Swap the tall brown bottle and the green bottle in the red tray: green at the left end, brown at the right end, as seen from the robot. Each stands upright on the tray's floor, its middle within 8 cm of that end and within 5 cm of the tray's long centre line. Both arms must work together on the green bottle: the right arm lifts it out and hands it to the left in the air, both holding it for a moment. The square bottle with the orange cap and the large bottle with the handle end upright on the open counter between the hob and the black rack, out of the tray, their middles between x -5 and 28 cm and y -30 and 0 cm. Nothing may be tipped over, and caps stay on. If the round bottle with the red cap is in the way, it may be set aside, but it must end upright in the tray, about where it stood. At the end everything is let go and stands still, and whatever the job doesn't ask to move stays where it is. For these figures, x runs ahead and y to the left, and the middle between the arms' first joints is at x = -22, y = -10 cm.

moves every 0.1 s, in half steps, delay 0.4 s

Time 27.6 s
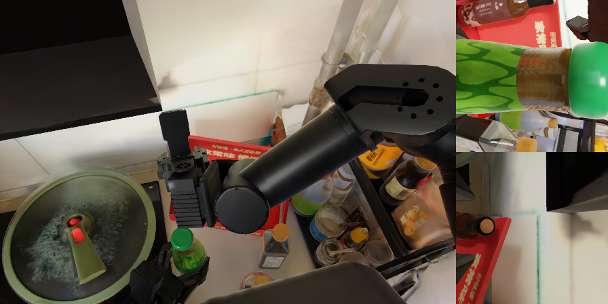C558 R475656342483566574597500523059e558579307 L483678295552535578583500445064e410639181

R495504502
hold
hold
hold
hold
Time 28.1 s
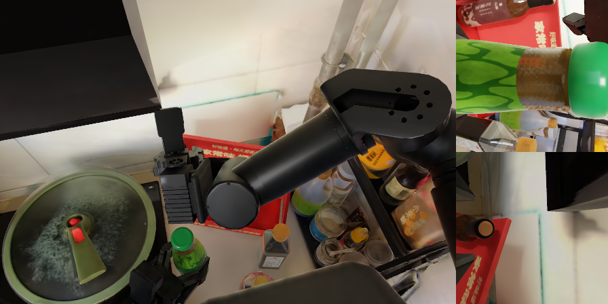C558 R473657343486568572598500519059e557583308 L483678295552535578583500445064e410639181

hold
R500514511
R498528521
R498548534500502500495
R496558540500500500495
R499542528e504548502
R501532522e508546501
R499532523
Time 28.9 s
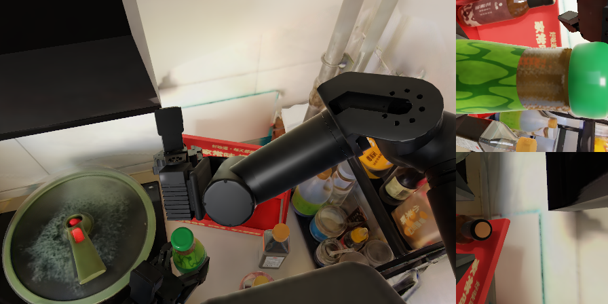C558 R472661346486568572598500519058e556585308 L483678295552535578583500445064e410639181

R502524516500502500460
R500508504500502500460
R500502500500500500466
R500500500500500500481
R500500500500500500481
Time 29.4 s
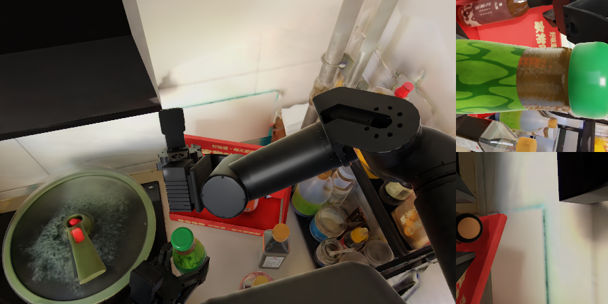C558 R472670353486568572598500519050e556594308 L483678295552535578583500445064e410639181

R500500500500500500481
R503488499
R503478497
R508456491e525490507
R509436489e534482508
R513432486
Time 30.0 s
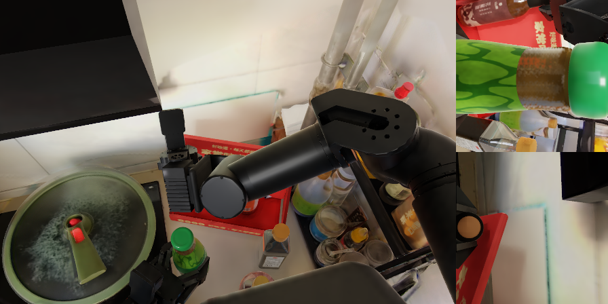C558 R472671352487568572598500518030e556594308 L483678295552535578583500445064e410639181

R515436480
R513446486
R508454492
R503470499
R498480504
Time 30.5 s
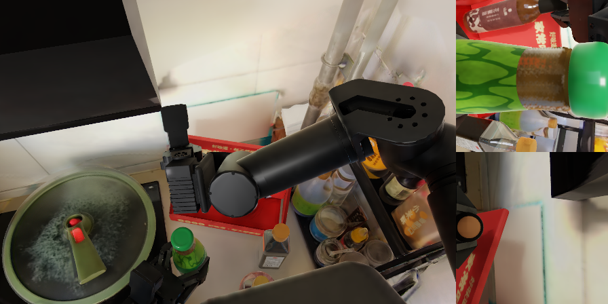C558 R476662348488569571598499518030e561591309 L483678295552535578583500445064e410639181

R496486505
R496486505
R498488506
R498492504
R499496502
